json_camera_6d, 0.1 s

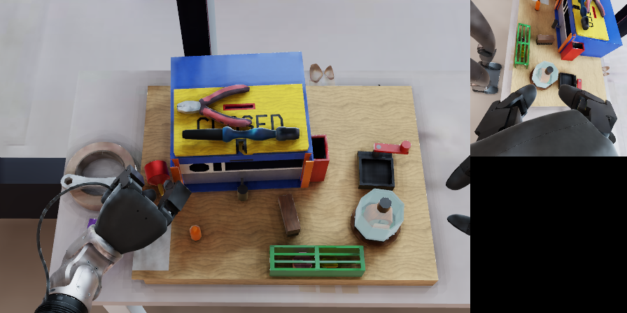R 270 54 756, -62 11 78, 1 -99 15, 30, tips -12 57 127, -12 95 125, -47 34 57. L -110 48 910, 27 -30 91, 85 -36 -37, 22, tips 24 63 119, 28 92 125, 51 33 44. Camera 892, -1 -45 -89
{"right": {"position": [0.270, 0.054, 0.756], "rotation": [-0.785, -0.103, -0.610, 0.011, -0.988, 0.152], "gripper": 0.030, "thumb": [-0.012, 0.057, 0.127], "index": [-0.012, 0.095, 0.125], "middle": [-0.047, 0.034, 0.057]}, "left": {"position": [-0.110, 0.048, 0.910], "rotation": [-0.446, -0.881, -0.159, 0.854, -0.365, -0.372], "gripper": 0.022, "thumb": [0.024, 0.063, 0.119], "index": [0.028, 0.092, 0.125], "middle": [0.051, 0.033, 0.044]}}

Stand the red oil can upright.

{"right": {"position": [0.270, 0.054, 0.756], "rotation": [-0.786, -0.103, -0.609, 0.012, -0.988, 0.152], "gripper": 0.036, "thumb": [-0.012, 0.058, 0.127], "index": [-0.012, 0.094, 0.124], "middle": [-0.047, 0.034, 0.057]}, "left": {"position": [-0.109, 0.050, 0.918], "rotation": [-0.440, -0.884, -0.159, 0.854, -0.358, -0.378], "gripper": 0.018, "thumb": [0.024, 0.063, 0.119], "index": [0.028, 0.091, 0.124], "middle": [0.051, 0.033, 0.044]}}
